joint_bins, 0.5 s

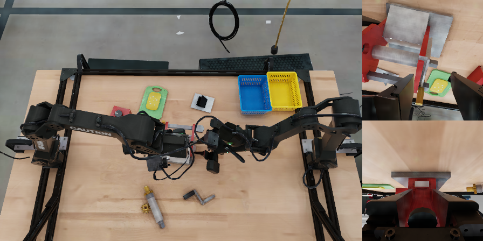R joints -5 103 34 33 1 2, 39 -42 43, 9 81 -58, -99 11 0, 32. L joints -6 110 100 -76 -22 79, 18 81 169, 36 -9 -93, -8 99 -13, 37. Camera -297 2 1028, 41 1 -91, 1 -100 -1

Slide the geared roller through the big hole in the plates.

128 128 128 128 128 128 102 126 123 118 135 147 113 120
